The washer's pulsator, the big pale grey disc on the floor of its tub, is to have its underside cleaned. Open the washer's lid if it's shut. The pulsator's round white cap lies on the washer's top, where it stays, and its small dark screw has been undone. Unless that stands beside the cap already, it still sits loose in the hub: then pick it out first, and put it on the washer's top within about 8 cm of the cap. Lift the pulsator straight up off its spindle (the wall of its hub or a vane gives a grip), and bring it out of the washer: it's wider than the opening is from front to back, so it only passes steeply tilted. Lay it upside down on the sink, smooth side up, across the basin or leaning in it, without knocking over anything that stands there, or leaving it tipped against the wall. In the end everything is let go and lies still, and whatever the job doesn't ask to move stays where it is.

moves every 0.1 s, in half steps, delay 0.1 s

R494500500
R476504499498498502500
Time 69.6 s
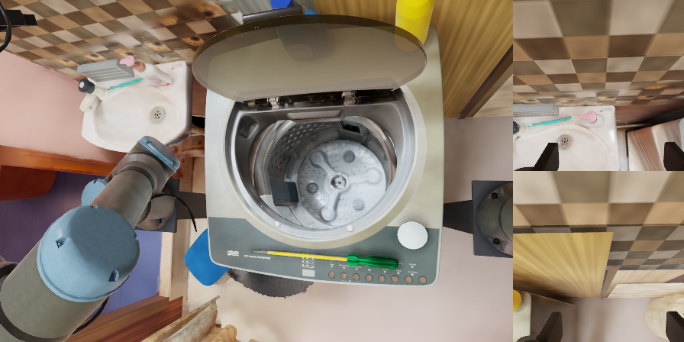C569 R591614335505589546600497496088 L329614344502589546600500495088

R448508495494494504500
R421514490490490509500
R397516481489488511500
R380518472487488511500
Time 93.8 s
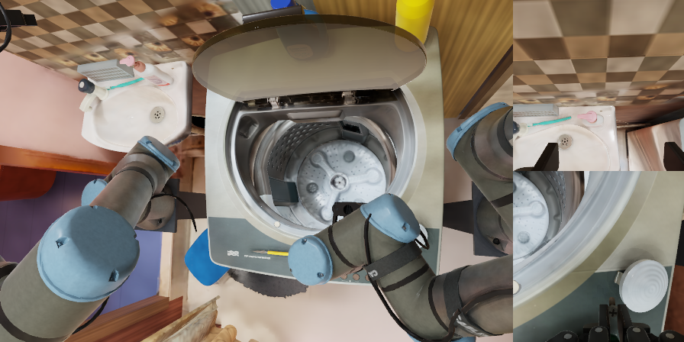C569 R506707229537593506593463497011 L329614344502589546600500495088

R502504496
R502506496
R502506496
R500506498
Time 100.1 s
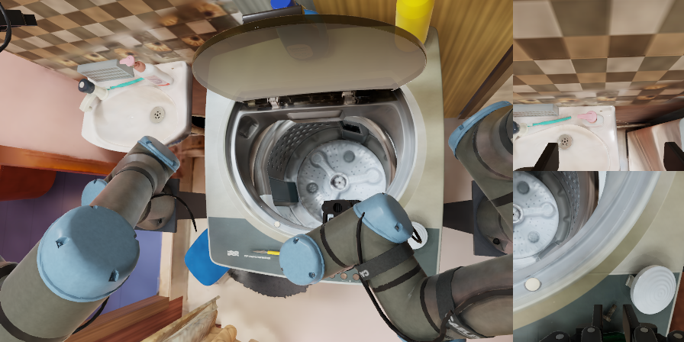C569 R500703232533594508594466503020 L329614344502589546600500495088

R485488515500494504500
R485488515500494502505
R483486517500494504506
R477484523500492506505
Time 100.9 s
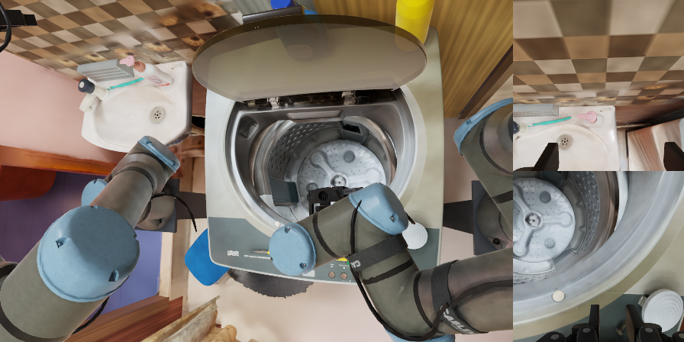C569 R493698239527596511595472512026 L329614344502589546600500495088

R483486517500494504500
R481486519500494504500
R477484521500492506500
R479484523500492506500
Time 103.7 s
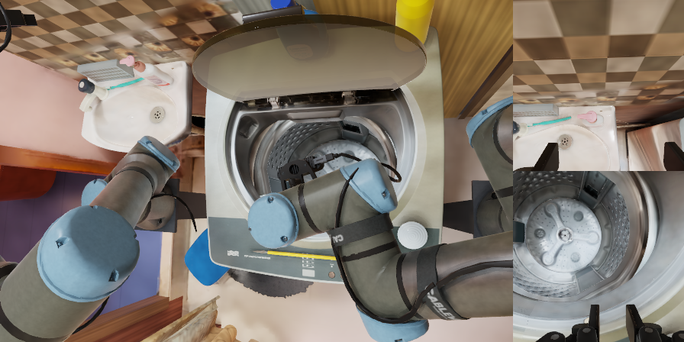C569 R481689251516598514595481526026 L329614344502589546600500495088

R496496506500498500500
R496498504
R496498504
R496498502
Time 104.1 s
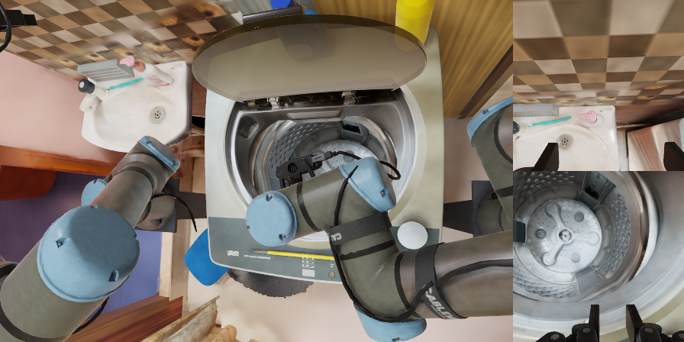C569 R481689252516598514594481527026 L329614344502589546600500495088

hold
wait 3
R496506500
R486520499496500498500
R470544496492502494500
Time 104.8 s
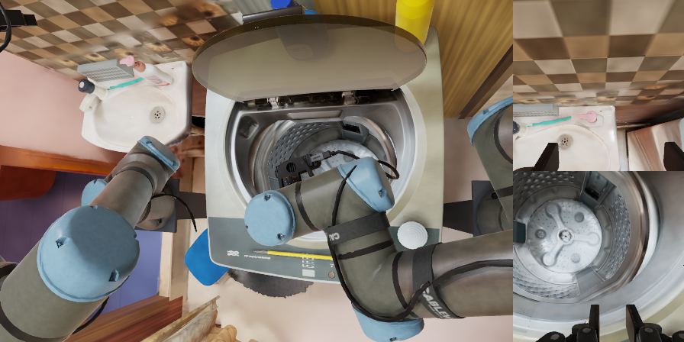C569 R479691252517598513594480527026 L329614344502589546600500495088

R456572494486506491500
R444598497483508489500
R440622503479510487500
R438644509475510487500
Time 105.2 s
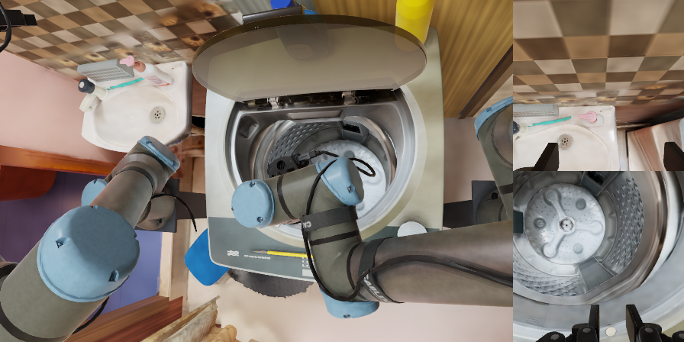C569 R470705252523597503594477525026 L329614344502589546600500495088

R445662517473512487500
R455676522471512489500
R469684528474512491500
R486684531472512493500
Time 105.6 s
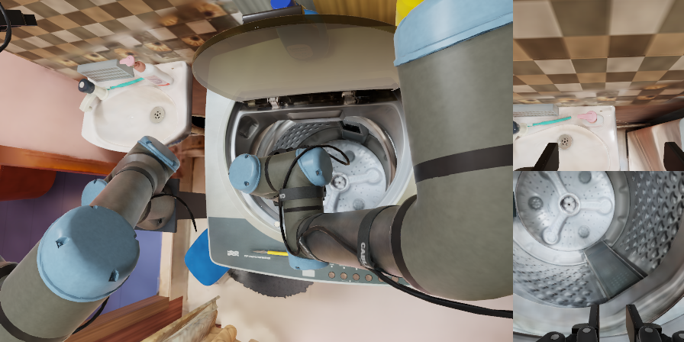C569 R462736255529594485594475522026 L329614344502589546600500495088

R500676530474512495500
R511660527476512497500
R517636523482510497500
R519602517486508499500
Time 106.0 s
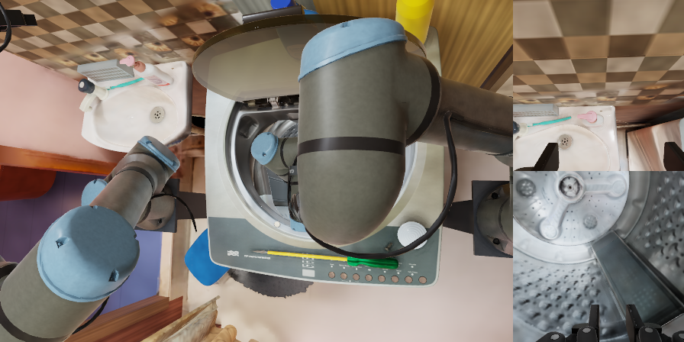C569 R463766260530590469595475519026 L329614344502589546600500495088

R512562509490506499500
R506528504
R500508502
hold
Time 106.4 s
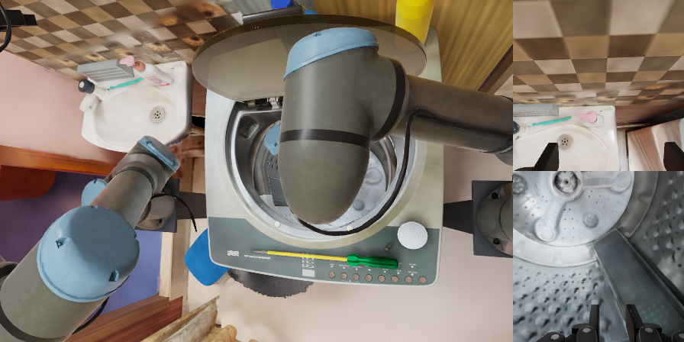C569 R464773262529589464595476517026 L329614344502589546600500495088

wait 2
R494510500500500502500
R478538507502502504500
R457580514504506508500
R439624525505510512500
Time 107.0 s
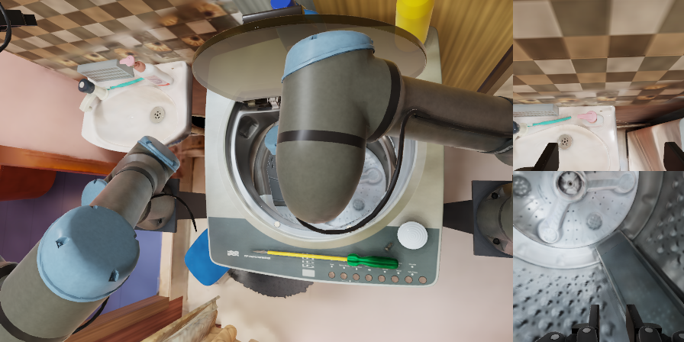C569 R461779263527590465596478516026 L329614344502589546600500495088

R433660529505512514500
R438686535507512516500
R452702535507514518500
R472708533507514518500
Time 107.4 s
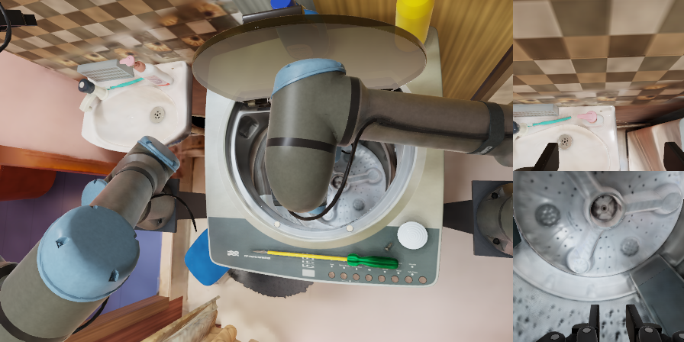C569 R449811269515593467599487508026 L329614344502589546600500495088

R492704530505514518500
R509686526507514516500
R521658521505512514500
R523620513505510510500
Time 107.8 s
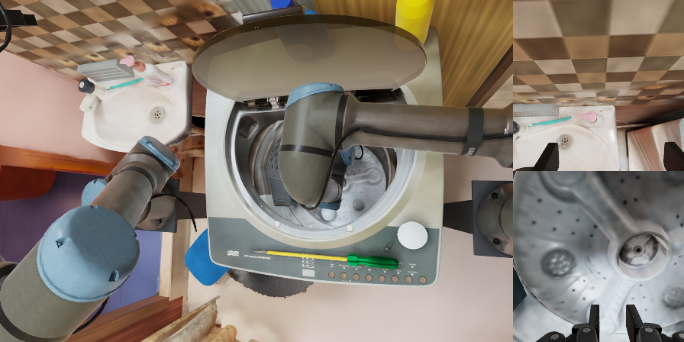C569 R449845273502595469600497499026 L329614344502589546600500495088

R516576509502506506500
R508532504
R504508502
hold
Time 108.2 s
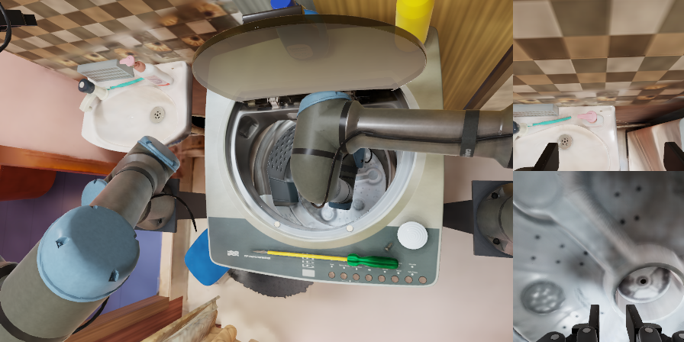C569 R451854275499595470600500497026 L329614344502589546600500495088

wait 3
R502506500
R502514500
R502514500
R500514500
R500512500
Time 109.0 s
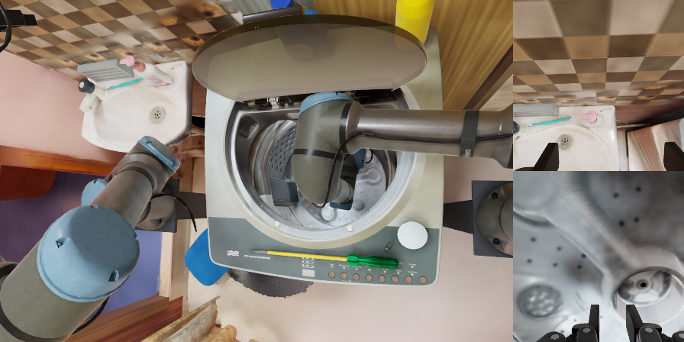C569 R452856274499596470600500497026 L329614344502589546600500495088

R500514500
R500512500
R500510500
R500510500
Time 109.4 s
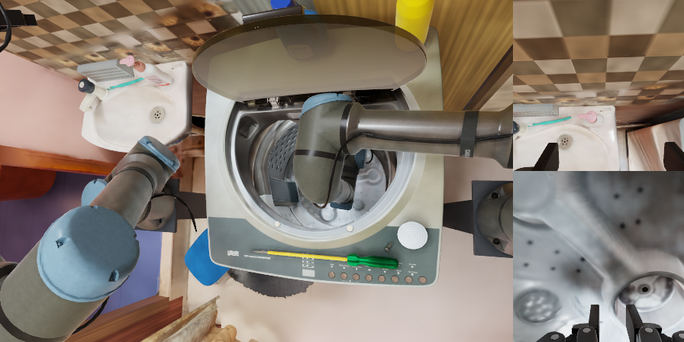C569 R452858274499596470600500497026 L329614344502589546600500495088

R500510500
R500510500
R500508500
R500508500
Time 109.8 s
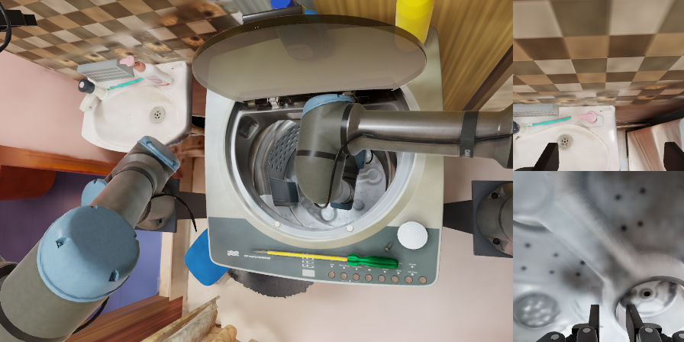C569 R452860274499596470600500497026 L329614344502589546600500495088

R500506500
R500506500
R500506500
R500506500
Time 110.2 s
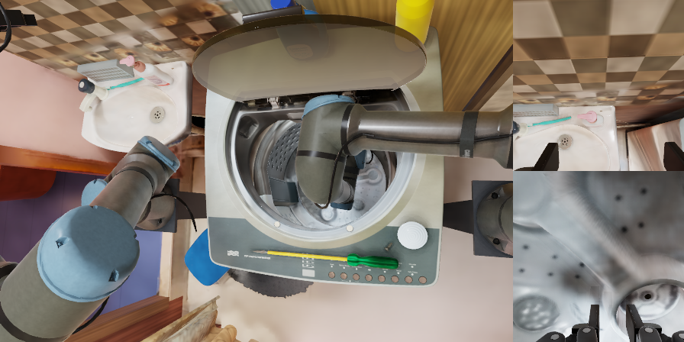C569 R452861274499596470600500497026 L329614344502589546600500495088

R500504500
R502504500
R500506500
R500506500
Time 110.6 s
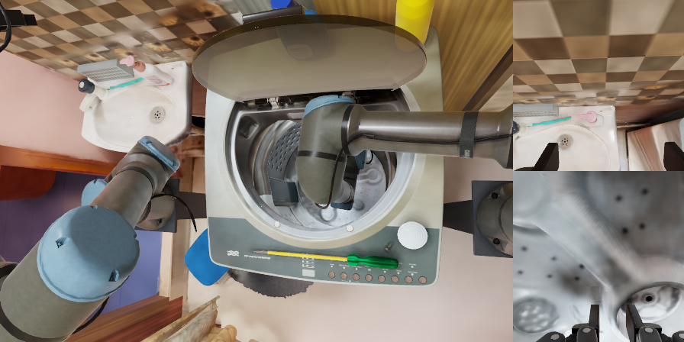C569 R452862274499596470600500497026 L329614344502589546600500495088

R500506500
R500506500
R500506500
hold
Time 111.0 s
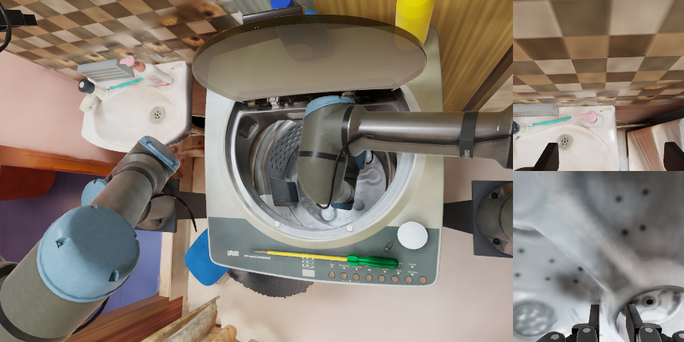C569 R452863274499596470600500497026 L329614344502589546600500495088

hold
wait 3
R500500500498498500493
R500500500498498500493
R500500500500498500490
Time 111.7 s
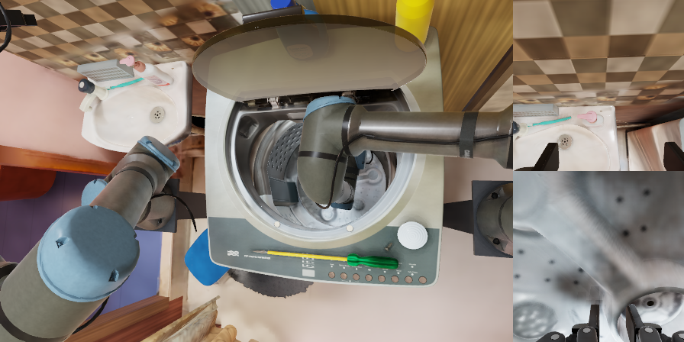C569 R452863275499595470600500497020 L329614344502589546600500495088

hold
R500500500500500500494
hold
R500500500500500500493
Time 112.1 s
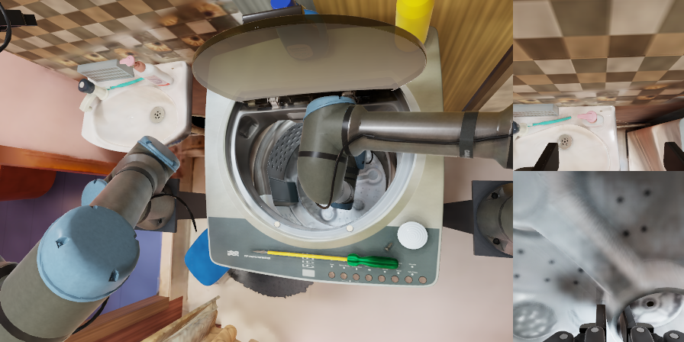C569 R452863274499595470600500497013 L329614344502589546600500495088

hold
R500500500500500500487
R502494500500500500487
R502498498498500498488
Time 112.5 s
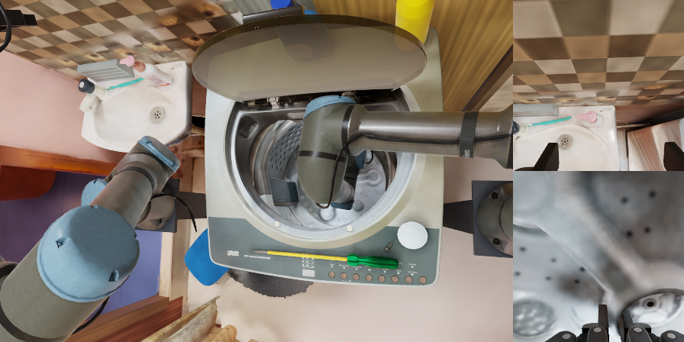C569 R452863275499595470600500497012 L329614344502589546600500495088

R502496498
R502492498
R502484498
R502474498
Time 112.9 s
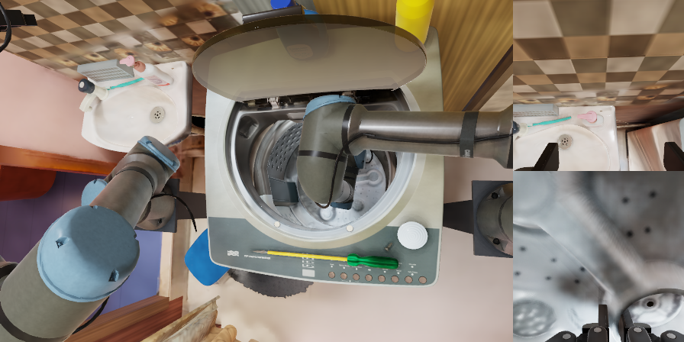C569 R452862275500595470600500497012 L329614344502589546600500495088

R500500500
R500500500
R494516502
R496512500
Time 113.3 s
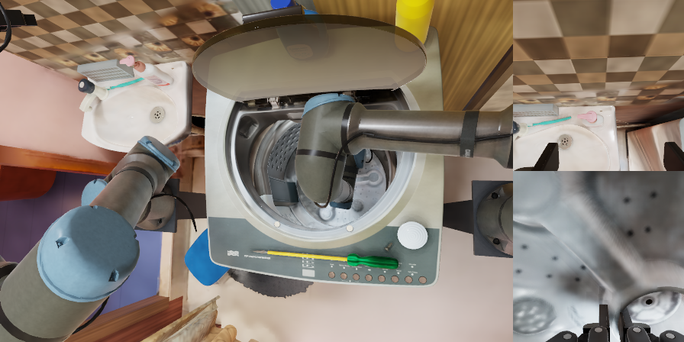C569 R451862275500595470600499497011 L329614344502589546600500495088

hold
hold
hold
R500498500500500500514
R500498500500500500506
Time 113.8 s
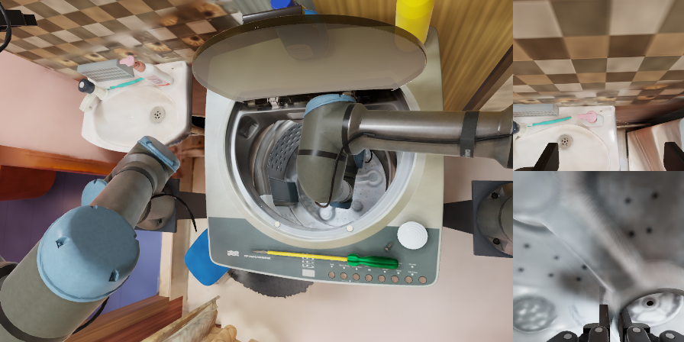C569 R451862275500595470600499497011 L329614344502589546600500495088

R498498500500500500511
R498500500
R498502502
R500504502502500498500
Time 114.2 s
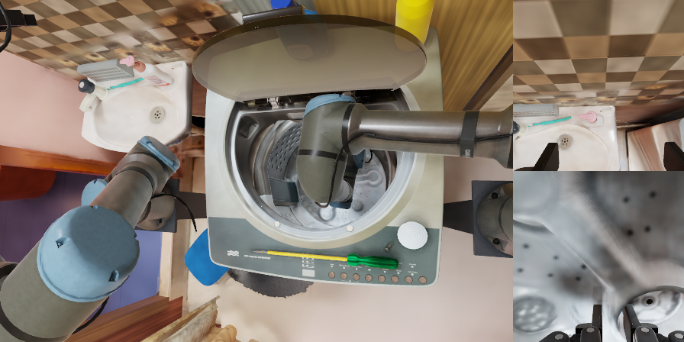C569 R451862275500595470600499497022 L329614344502589546600500495088

R500504502
R504506500502500496500
R502506500500500496500
R502506500
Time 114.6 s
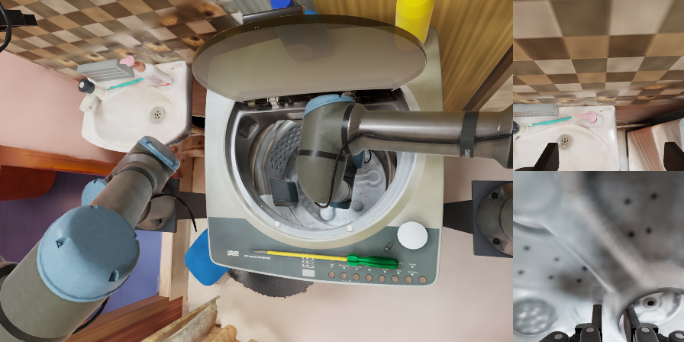C569 R451862275502595470600498497022 L329614344502589546600500495088

R502506502500500498495
R504504502500500498495
R506504500500500498495
R506502500
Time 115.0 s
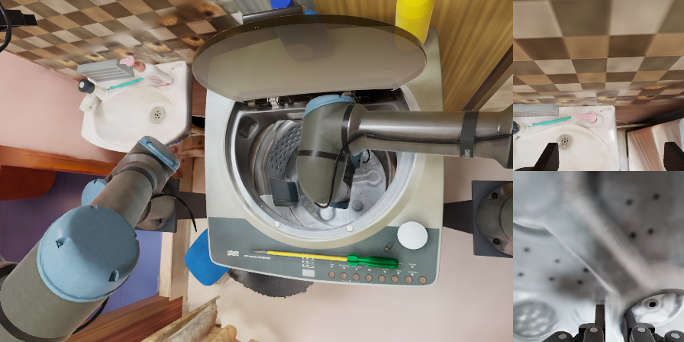C569 R451863275503595470600496497016 L329614344502589546600500495088

hold
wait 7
R500500500500500500492
R500500500500500500492
R500500500500500500483
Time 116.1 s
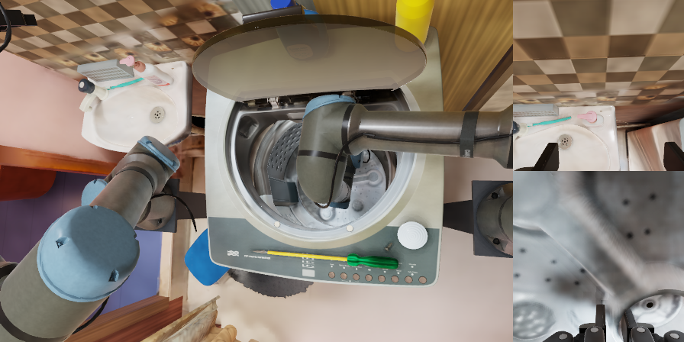C569 R452863275503595470600496497012 L329614344502589546600500495088

R500500500500500500488
R500500500500500500488
R500500500500500500488
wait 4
R500498500
R498496500
R498494500
R498490500
R498486500
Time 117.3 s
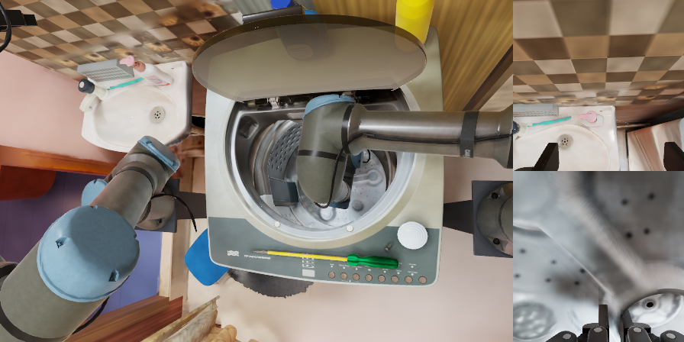C569 R452862275503595470600496497012 L329614344502589546600500495088

R498482500
R498478500
R498476500
R498480500
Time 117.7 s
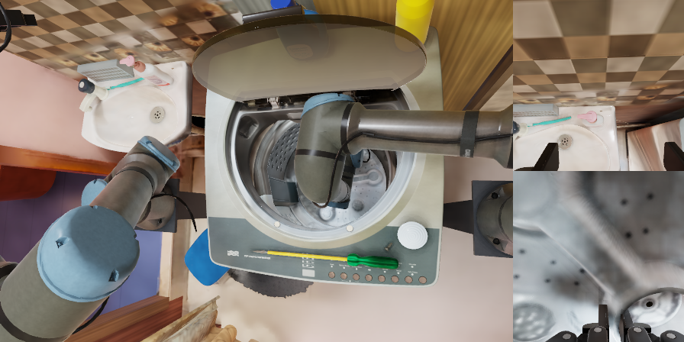C569 R452859275503595470600496497012 L329614344502589546600500495088

R494480500
R492476500
R492474500
R490482503
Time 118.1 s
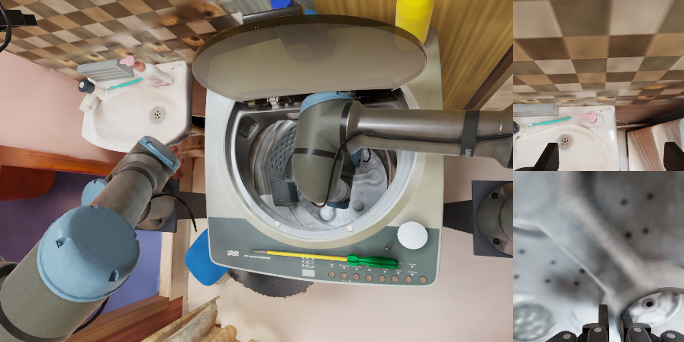C569 R453856275504595470600495497012 L329614344502589546600500495088

R490492503
R492496500
R492496500
R494496500
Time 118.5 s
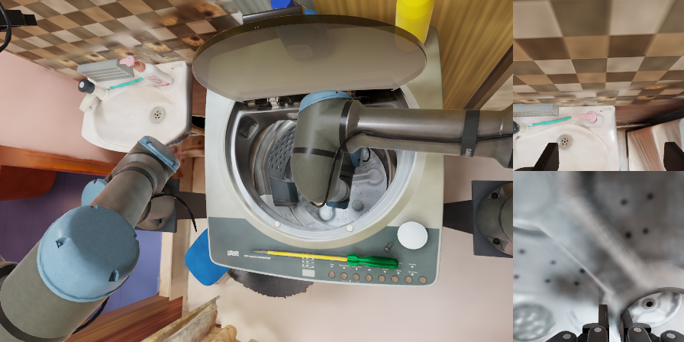C569 R452855275503595470600496497012 L329614344502589546600500495088

R494496500
R494496500
R496498500
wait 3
R498468500502502496490
R496438498506504492490
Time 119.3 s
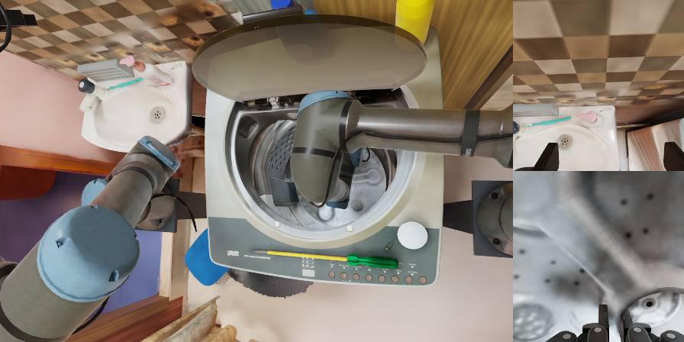C569 R452854275503595470600496497012 L329614344502589546600500495088

R496406498507508488490
R494400498509508486490
R496392500507508486490
R494392500507508486490
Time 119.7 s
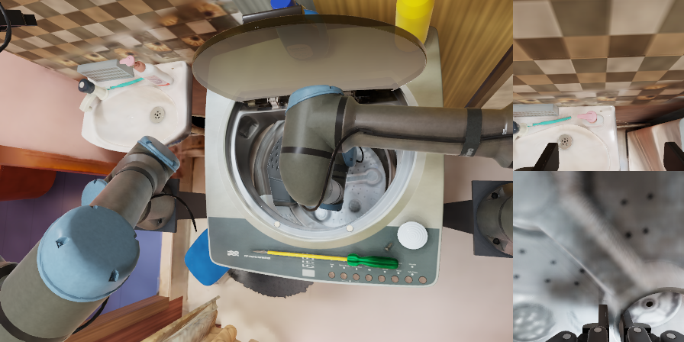C569 R451837275510596475599488492012 L329614344502589546600500495088

R496392502505510488490
R496392502505512488490
R498394502503512488490
R498396502503514488490
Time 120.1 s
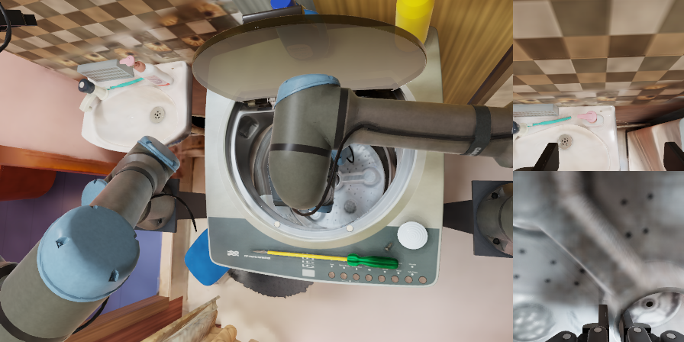C569 R450817276516596477597481485012 L329614344502589546600500495088

R498398502503514490490
R498398502504516492490
R498404502504516494490
R498412504504516496490
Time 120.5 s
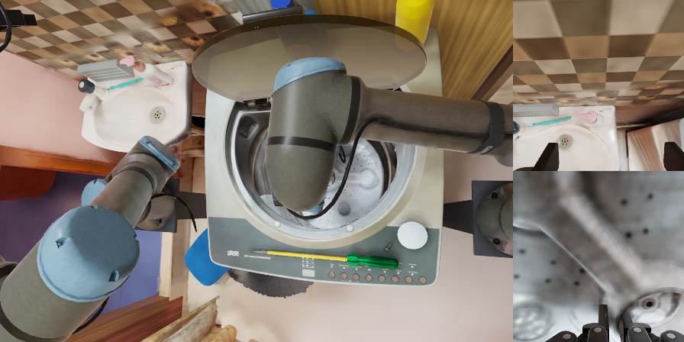C569 R449797276519596477594476474012 L329614344502589546600500495088

R498424504506516498490
R498430502508516498490
R500440500512514499490
R500442498516512499490
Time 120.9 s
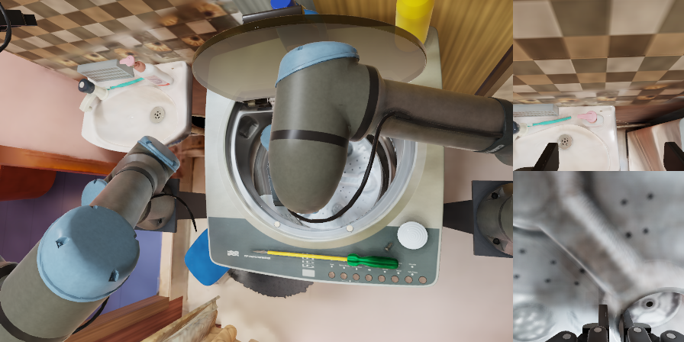C569 R449786276518596479591476465012 L329614344502589546600500495088

R500450496520512503490
R498452496524512503490
R500462496526512505490
R500466496526510503490
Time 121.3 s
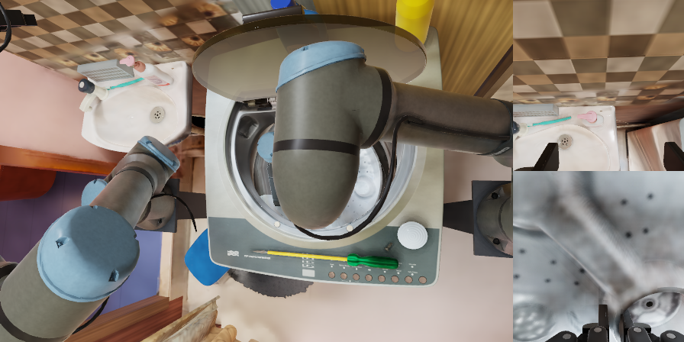C569 R449777276515599492588483456012 L329614344502589546600500495088

R502474494524508505490
R502476492522506505490
R502482492522504505490
R502484492522504503490
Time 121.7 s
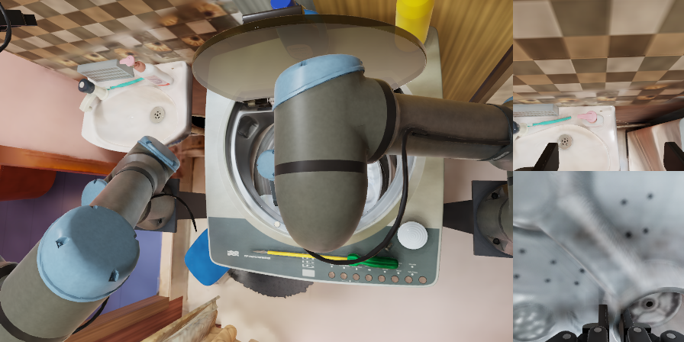C569 R449773275512599506586493450012 L329614344502589546600500495088

R503486490522504505490
R505484490522504505490
R505482488522502507490
R505482490524502505490
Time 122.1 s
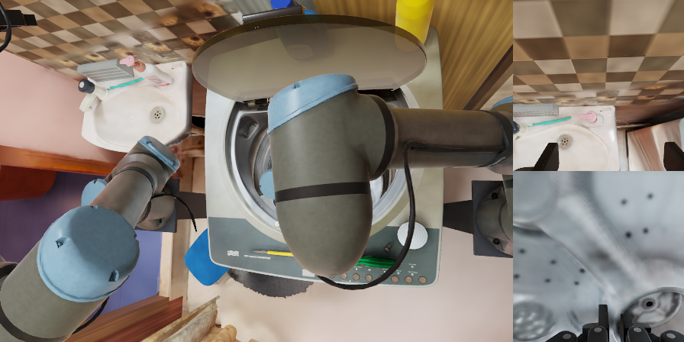C569 R449770273509598519585502448012 L329614344502589546600500495088

R505478490524502507490
R506476492524502505490
R508470494522500505490
R508468494522500505490
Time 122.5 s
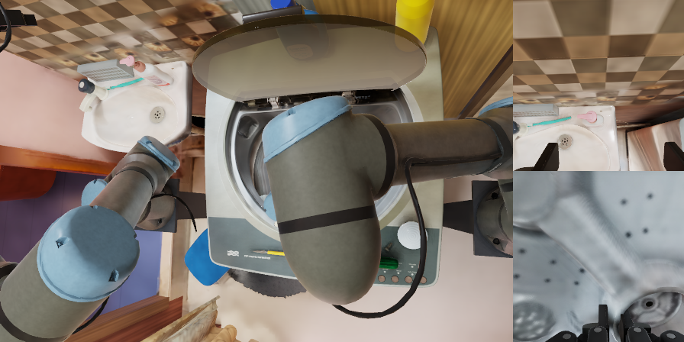C569 R450766271506594533585513449012 L329614344502589546600500495088

R508460498522500507490
R506456500520500507490
R506456504518498505490
R506460504514498503490
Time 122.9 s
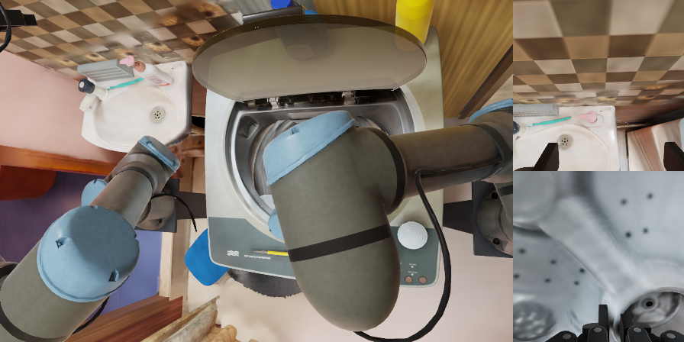C569 R451758271502589545584523451012 L329614344502589546600500495088

R506460506514498501490
R504456506514498503490
R504456506514498501490
R504458506512498503490
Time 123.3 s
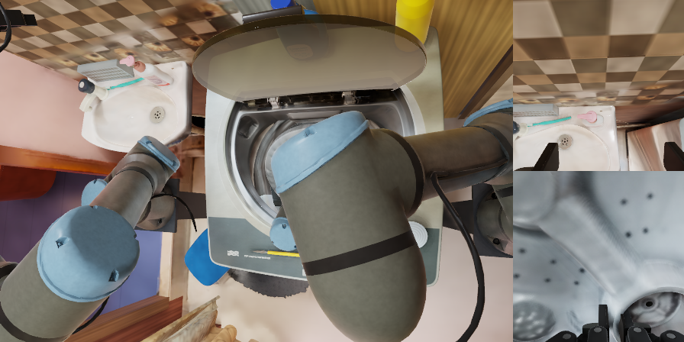C569 R452751271500585552584528454012 L329614344502589546600500495088

R504458508512498501490
R504456508514496501490
R502450508516496501490
R502448508516494501490
